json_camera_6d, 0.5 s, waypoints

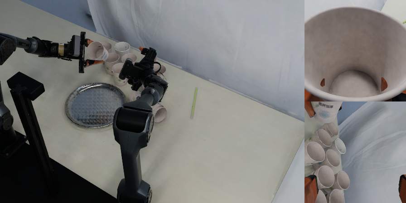R -54 -146 1437, -31 -49 82, 42 -84 -34, 91. L -210 -190 1576, 96 5 27, -3 99 -10, 57. Camera 1215, 0 -69 -72
{"right": {"position": [-0.054, -0.146, 1.437], "rotation": [-0.852, -0.240, -0.466, 0.422, -0.841, -0.339], "gripper": 0.091}, "left": {"position": [-0.210, -0.190, 1.576], "rotation": [0.278, -0.086, -0.957, -0.025, 0.995, -0.097], "gripper": 0.057}}

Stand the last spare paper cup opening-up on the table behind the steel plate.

{"right": {"position": [-0.009, -0.153, 1.469], "rotation": [-0.885, -0.383, -0.264, 0.461, -0.803, -0.379], "gripper": 0.092}, "left": {"position": [-0.244, -0.206, 1.647], "rotation": [0.358, -0.293, -0.886, 0.183, 0.953, -0.242], "gripper": 0.046}}
